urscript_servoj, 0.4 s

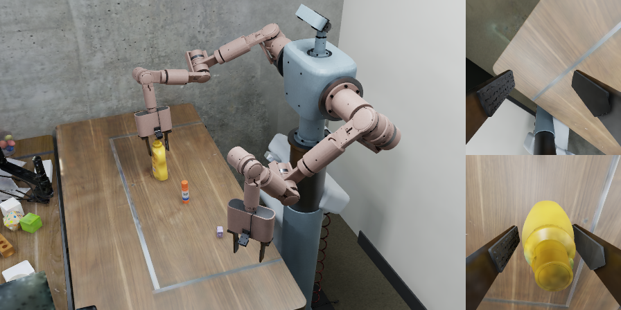R joints -30 72 63 -49 43 103 -89, 564 -315 137, -3 17 -99, 99 16 -1, 73. L joints -129 -106 85 -103 25 137 -30, 433 427 177, 3 2 -100, 69 -72 1, 82. Camera 867 1477 1334, -28 -78 -56, -94 34 0
servoj([-0.5183, 1.2647, 1.0974, -0.8592, 0.7526, 1.8052, -1.5565]) # right
rq_move(28) # right
servoj([-2.2452, -1.8476, 1.4758, -1.8010, 0.4394, 2.3978, -0.5172]) # left
rq_move(1) # left

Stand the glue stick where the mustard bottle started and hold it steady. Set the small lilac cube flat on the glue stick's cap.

servoj([-0.4873, 1.2574, 1.1013, -0.8769, 0.7591, 1.8491, -1.5488]) # right
rq_move(26) # right
